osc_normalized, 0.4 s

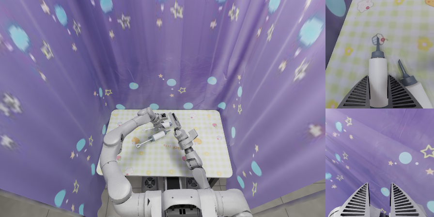R 560 -5 326, 86 38 34, 48 -38 -79, 51. L 667 59 34, 28 -32 -90, -96 -19 -23, 43. Camera -117 48 1255, 62 1 -78, -2 -100 -3

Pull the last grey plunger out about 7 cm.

[0.000, 0.000, 0.000, 0.000, 0.000, 0.000, 0.14, 0.001, 0.000, -0.019, 0.000, 0.000, 0.000, 0.33]
